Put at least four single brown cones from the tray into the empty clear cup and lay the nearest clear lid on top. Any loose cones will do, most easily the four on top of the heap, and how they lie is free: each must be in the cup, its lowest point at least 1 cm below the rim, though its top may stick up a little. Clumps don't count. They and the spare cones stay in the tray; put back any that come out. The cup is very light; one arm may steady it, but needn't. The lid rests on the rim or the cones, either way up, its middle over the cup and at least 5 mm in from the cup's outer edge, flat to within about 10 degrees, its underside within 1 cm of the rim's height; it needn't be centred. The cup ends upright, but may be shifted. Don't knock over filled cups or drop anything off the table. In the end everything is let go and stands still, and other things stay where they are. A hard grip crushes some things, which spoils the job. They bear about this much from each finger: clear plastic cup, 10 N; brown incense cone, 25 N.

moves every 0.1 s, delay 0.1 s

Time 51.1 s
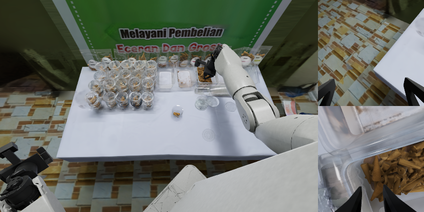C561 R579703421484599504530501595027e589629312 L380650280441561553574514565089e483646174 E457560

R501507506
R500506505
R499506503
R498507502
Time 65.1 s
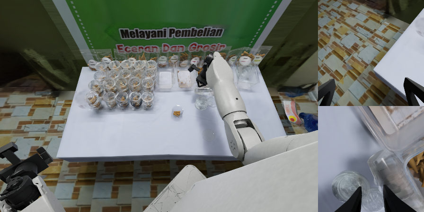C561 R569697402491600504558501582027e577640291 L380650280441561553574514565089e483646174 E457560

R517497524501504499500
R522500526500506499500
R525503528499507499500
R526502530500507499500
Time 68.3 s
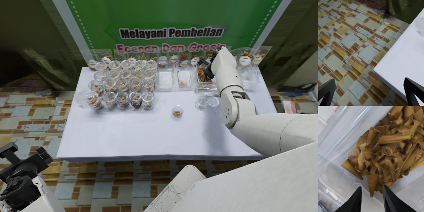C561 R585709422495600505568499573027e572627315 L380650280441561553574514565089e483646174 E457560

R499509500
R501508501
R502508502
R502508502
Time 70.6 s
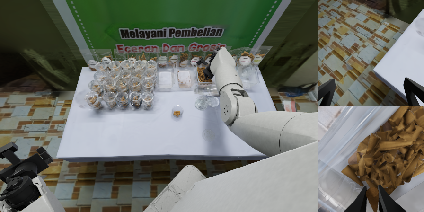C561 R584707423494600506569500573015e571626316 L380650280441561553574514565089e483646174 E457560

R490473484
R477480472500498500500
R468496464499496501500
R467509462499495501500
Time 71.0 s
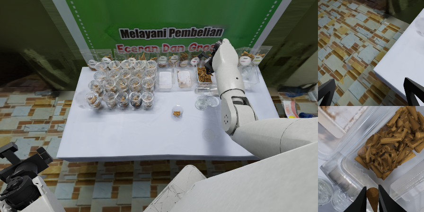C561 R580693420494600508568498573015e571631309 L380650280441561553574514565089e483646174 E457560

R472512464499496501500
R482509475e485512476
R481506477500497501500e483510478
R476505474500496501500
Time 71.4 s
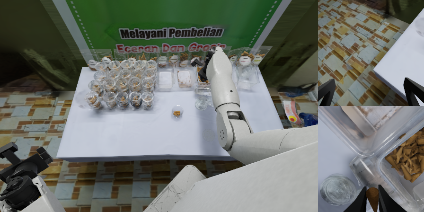C561 R572697408494600506564499577015e567637297 L380650280441561553574514565089e483646174 E457560

R468504470501495502500
R476507476500496502500
R480511473499497501500
R480509471499497501500e488508473
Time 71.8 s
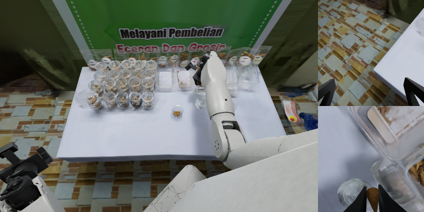C561 R562696400491599508560499580015e562640288 L380650280441561553574514565089e483646174 E457560

R475505469500496501500
R476507475499496502500
R476508474499496501500
R477506472500496501500
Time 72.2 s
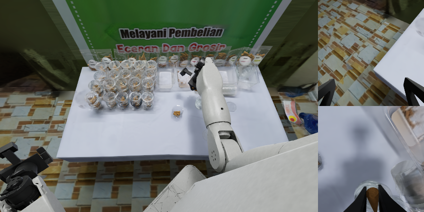C561 R553697392489599508556500583015e558642279 L380650280441561553574514565089e483646174 E457560

R476506468500496501500
R480508474499497501500e503506477
R478508475499496501500e506506477
R481506474500496501500
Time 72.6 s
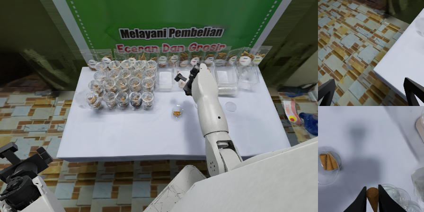C561 R544698383487599508552500585015e556644270 L380650280441561553574514565089e483646174 E457560

R480505471501497501500
R484507477
R478510475499497501500e507504480
R480509477500497501500e512505482
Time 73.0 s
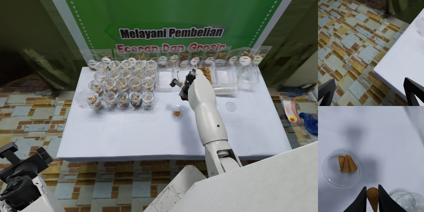C561 R538698374485599508549500587015e557645262 L380650280441561553574514565089e483646174 E457560

R486509477500497500500
R497508486
R495509489
R492511489e507503492
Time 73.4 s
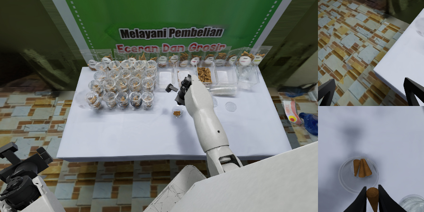C561 R533700369485599508546500589015e559645258 L380650280441561553574514565089e483646174 E457560

R490512488500499500500e508503492
R493512488
R501509494
R500509495
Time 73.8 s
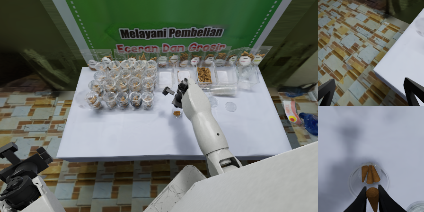C561 R529702366484598509545499589015e560646255 L380650280441561553574514565089e483646174 E457560

R499511495
R498512494e506503499
R497512494e507503499
R500510495
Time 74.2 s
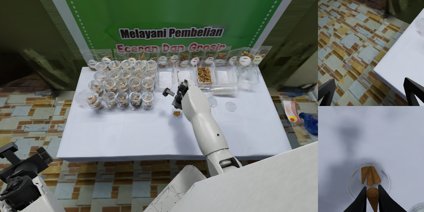C561 R528705365484598509545499589015e561646255 L380650280441561553574514565089e483646174 E457560

R503506498
R502503499
R502503499
R502503499
R502503499
R502503499
R501503499
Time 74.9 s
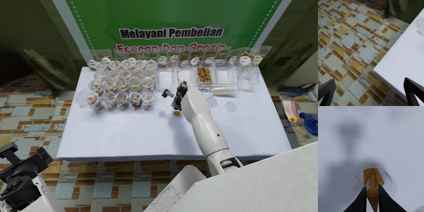C561 R528706364485598508545499589015e562646255 L380650280441561553574514565089e483646174 E457560

R500502499
hold
R500502500
R500502499
hold
hold
R499502500
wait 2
R500507500
R500512500500500501500
R500514500
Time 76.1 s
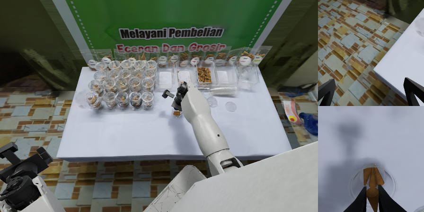C561 R529708364485598509545499589015e562646254 L380650280441561553574514565089e483646174 E457560

R500512500
R497510499e505502503
R497510499e506502503
R500509500
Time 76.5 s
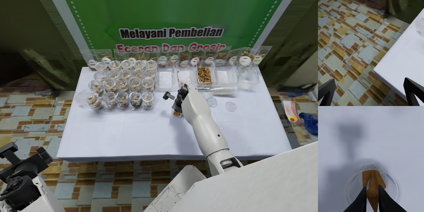C561 R529712364484598508546500589015e562646254 L380650280441561553574514565089e483646174 E457560

R503508501
R503506501500499500514
R501505501500499500505
R501503501
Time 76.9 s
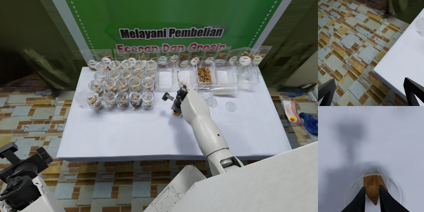C561 R528714364484598508545500589021e563646255 L380650280441561553574514565089e483646174 E457560

R501502501
R500501501
R500502501
R500502501
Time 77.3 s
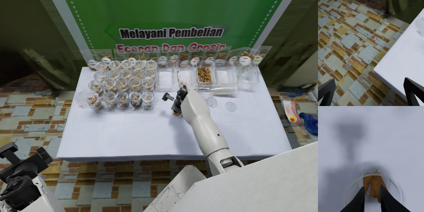C561 R529714364484598508545500590019e563646255 L380650280441561553574514565089e483646174 E457560

R501502501
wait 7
R500490500
R500480500
R511472492499500499500
R521472484
R531487477499499497500
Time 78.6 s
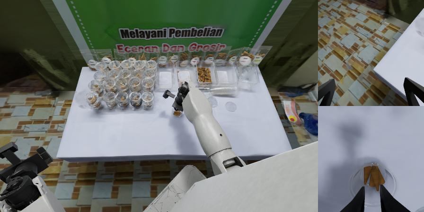C561 R530706363484598508544500590019e566646254 L380650280441561553574514565089e483646174 E457560

R534502474499498496500
R533510472498497496500
R521507481498498498500
R520505482498499498540
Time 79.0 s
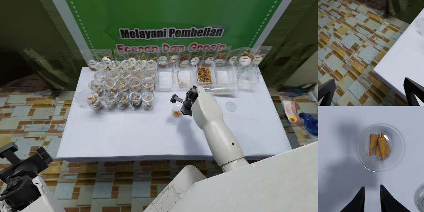C561 R542705354488599506542499591019e575646246 L380650280441561553574514565089e483646174 E457560

R524505479498498497540
R529505476498497497540e529498481
R522507481498499497538e524499487
R523508481498499497527
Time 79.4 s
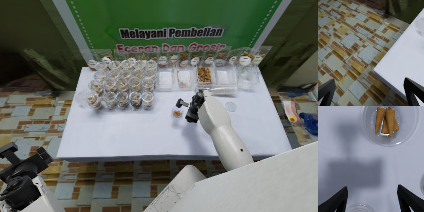C561 R550706347491599504539500592071e582646240 L380650280441561553574514565089e483646174 E457560

R524506479499498497512
R528505476499497497500
R519506480
R522508480498499498500e521496486
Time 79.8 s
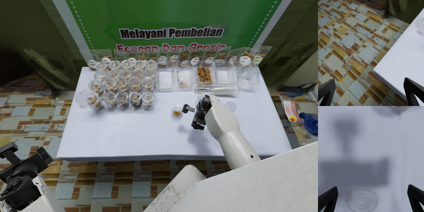C561 R559707340495600503537499593089e590644235 L380650280441561553574514565089e483646174 E457560

R523508479498499498500e524494485
R526507479499498497500
R526512479499498496500
R521515481498499498500
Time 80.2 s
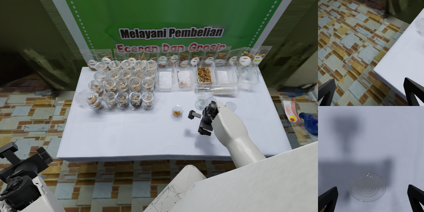C561 R568710333498600501535500594089e597642229 L380650280441561553574514565089e483646174 E457560

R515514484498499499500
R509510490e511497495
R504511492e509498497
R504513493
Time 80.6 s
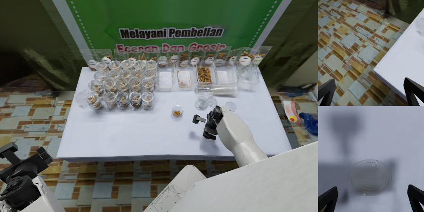C561 R573713330499600500534500594089e600640226 L380650280441561553574514565089e483646174 E457560

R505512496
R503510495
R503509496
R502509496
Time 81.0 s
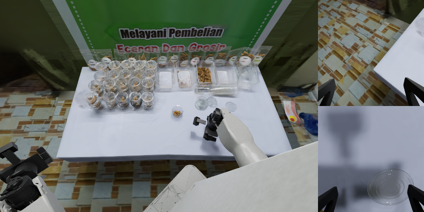C561 R575717329500600500533500594089e601640226 L380650280441561553574514565089e483646174 E457560

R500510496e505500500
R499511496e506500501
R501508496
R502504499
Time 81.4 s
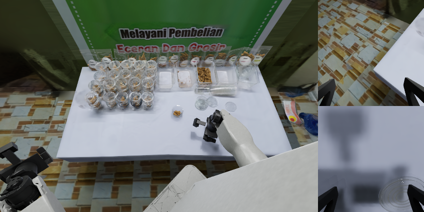C561 R575720328499600500533501594089e602640226 L380650280441561553574514565089e483646174 E457560

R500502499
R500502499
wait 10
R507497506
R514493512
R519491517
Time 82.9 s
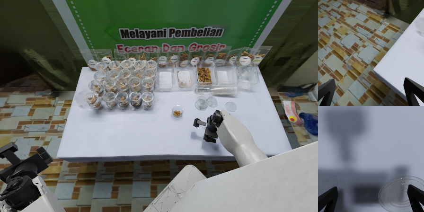C561 R576720328499600499534501594089e603639227 L380650280441561553574514565089e483646174 E457560

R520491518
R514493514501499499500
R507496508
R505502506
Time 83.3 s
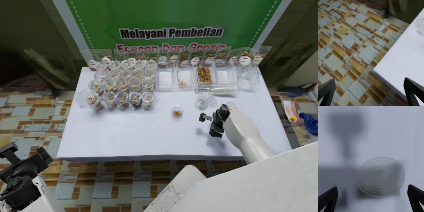C561 R584716334501600501534499594089e607639230 L380650280441561553574514565089e483646174 E457560

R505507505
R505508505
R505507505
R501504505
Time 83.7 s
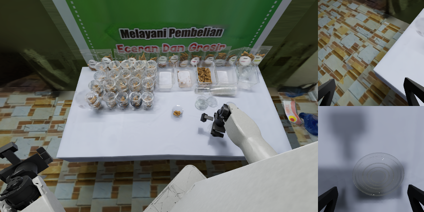C561 R587718335501600500534500594089e608639232 L380650280441561553574514565089e483646174 E457560

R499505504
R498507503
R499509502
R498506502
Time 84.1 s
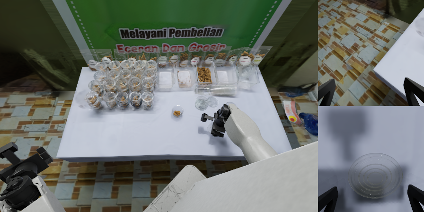C561 R587720335501600500534500594089e608639232 L380650280441561553574514565089e483646174 E457560

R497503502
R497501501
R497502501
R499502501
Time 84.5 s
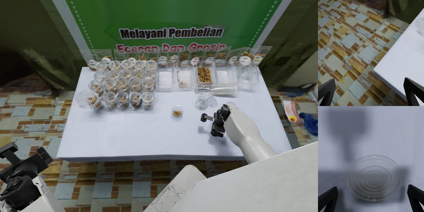C561 R587720336501600500533500594089e607640233 L380650280441561553574514565089e483646174 E457560

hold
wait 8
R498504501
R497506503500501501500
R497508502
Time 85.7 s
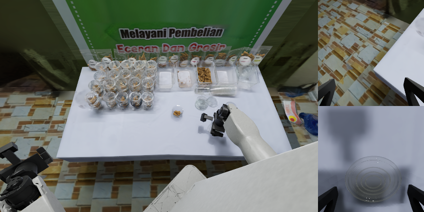C561 R587721336501600500533500594089e607640233 L380650280441561553574514565089e483646174 E457560

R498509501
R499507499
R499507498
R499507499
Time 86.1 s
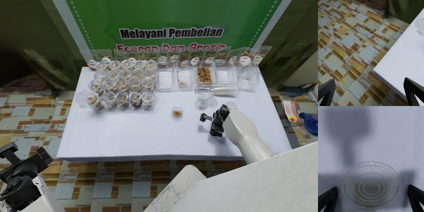C561 R587723337500600500534500594089e606640234 L380650280441561553574514565089e483646174 E457560

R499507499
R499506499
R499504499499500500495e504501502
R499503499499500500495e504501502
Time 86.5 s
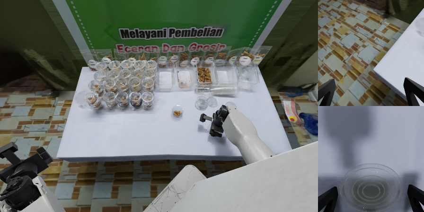C561 R587724337500600500534500594089e605641234 L380650280441561553574514565089e483646174 E457560

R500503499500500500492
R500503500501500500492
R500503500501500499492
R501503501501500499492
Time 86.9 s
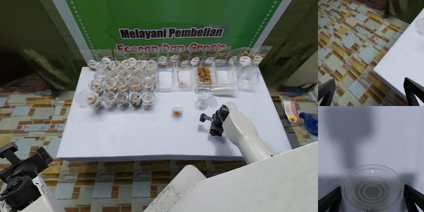C561 R586724337499600499534501594078e606641235 L380650280441561553574514565089e483646174 E457560

R501503501500499499493
R501503500500499500495
R500503499500500500495
R501503500501500499506
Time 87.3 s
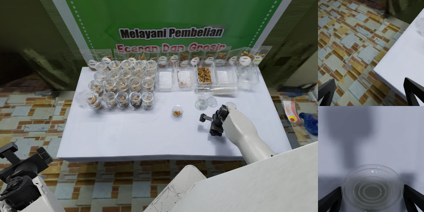C561 R586724337499600499534501594077e606641235 L380650280441561553574514565089e483646174 E457560

R500503500
R501503500
R500502501
R500502501
R500502501
R500502501
R500502501
R500502502
R500502502
R500502501
R500502500
R500502501
R500491501
R500480501
R495465502
R493457502
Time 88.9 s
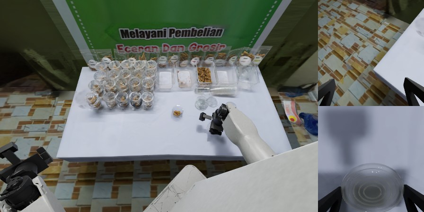C561 R585722338500600501534499594077e607640234 L380650280441561553574514565089e483646174 E457560

R484464509
R475474514
R471482513
R465487516e479511518
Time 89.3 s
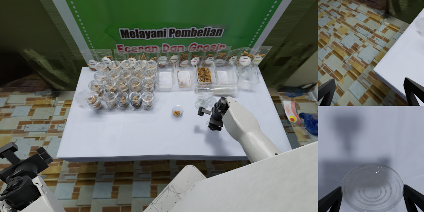C561 R580708340501600500534499594077e609640237 L380650280441561553574514565089e483646174 E457560

R465492519e472512519
R461496519
R472499508
R475499508
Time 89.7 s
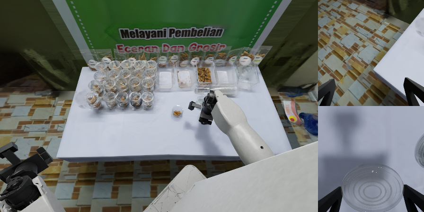C561 R567705347501600502533498594077e601643244 L380650280441561553574514565089e483646174 E457560

R473499513e469509513
R466500515e461510515
R468498510499500503500
R467498508499499503500
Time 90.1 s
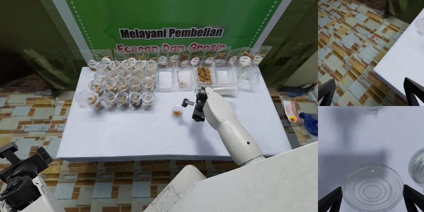C561 R561706352503600502534497594077e593645248 L380650280441561553574514565089e483646174 E457560

R471499511
R470500514e467505515
R465498515e462504516
R463497514
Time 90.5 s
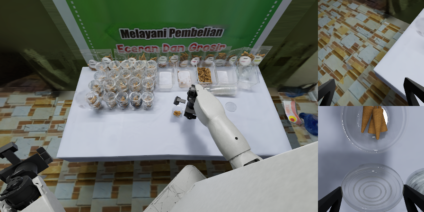C561 R548706357503600502533497594077e584646254 L380650280441561553574514565089e483646174 E457560

R469499509
R485500505
R488500503e480501503
R489502503e478501502
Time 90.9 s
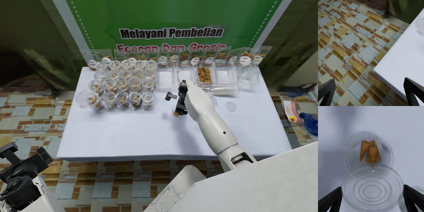C561 R538704362501600503532497595077e574647259 L380650280441561553574514565089e483646174 E457560

R484503500
R482499502
R488499502
R492502502
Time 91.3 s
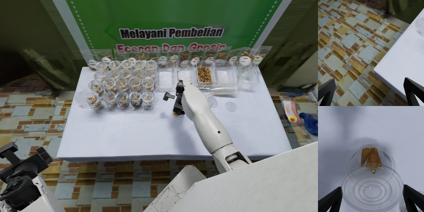C561 R535706362501600502533498594077e570646259 L380650280441561553574514565089e483646174 E457560

R493505500e487500501
R493505501e486500501
R491504500
R494502499
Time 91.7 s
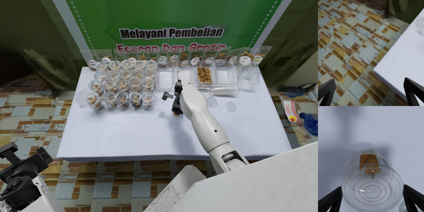C561 R533707363501600501533498594077e566646260 L380650280441561553574514565089e483646174 E457560

R497500499
R498500498
R498500498
R498500498
R498500498
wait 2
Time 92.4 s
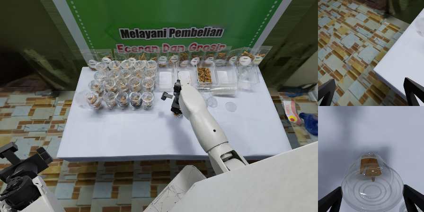C561 R532707364501600501533498594077e565646260 L380650280441561553574514565089e483646174 E457560

hold
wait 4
R500505500
R500508499
R499508499499500500500
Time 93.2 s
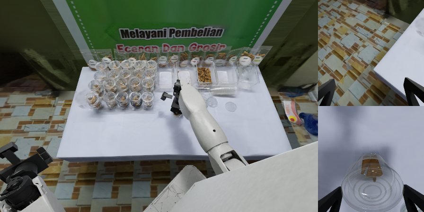C561 R531708363501600501533499594077e565646260 L380650280441561553574514565089e483646174 E457560

R499509499
R499509501
R500509501
R501507501500501500514
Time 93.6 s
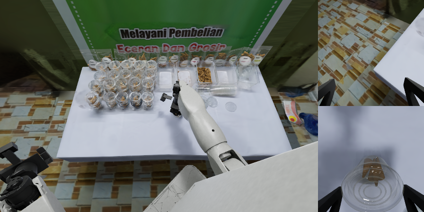C561 R531710363501600500533500594077e564646261 L380650280441561553574514565089e483646174 E457560

R500505500500501500513
R500503501500500500510
R500502501
R501502501
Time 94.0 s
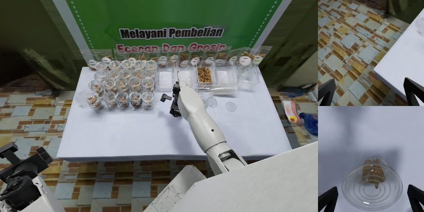C561 R531711363501600499534500594089e564646261 L380650280441561553574514565089e483646174 E457560

R501502501
R501502501
R500502500
hold
hold
R501502500
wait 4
R500490500
R500479500
R500467496501500502500
R501461493503501504500
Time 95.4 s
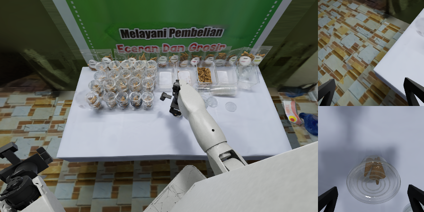C561 R530706363499600499533501594089e564646260 L380650280441561553574514565089e483646174 E457560

R503469484504501507500
R503480477504500509500
R501490474502500510500
R501494476502500508500
